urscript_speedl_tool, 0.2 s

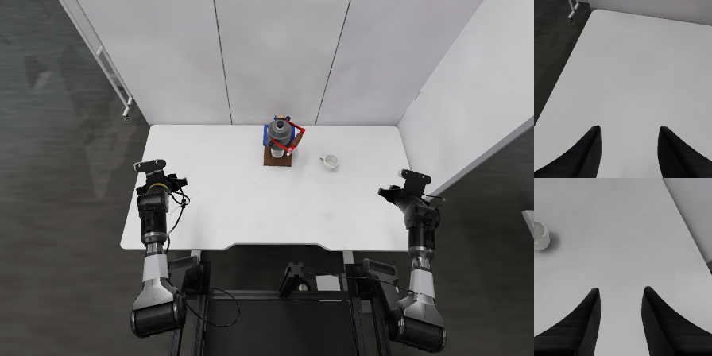R 424 789 380, 17 71 69, 96 5 -29, 29. L -323 781 414, -20 69 69, 97 3 25, 40. Camera 1043, 1 88 47, 100 -1 0

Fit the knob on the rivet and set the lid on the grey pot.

speedl(in_tool([0.000, 0.000, 0.000, 0.00, 0.00, 0.00]), a=5) # right
rq_move(177) # right
speedl(in_tool([-0.013, 0.001, -0.010, -0.02, -0.03, -0.02]), a=5) # left
rq_move(152) # left
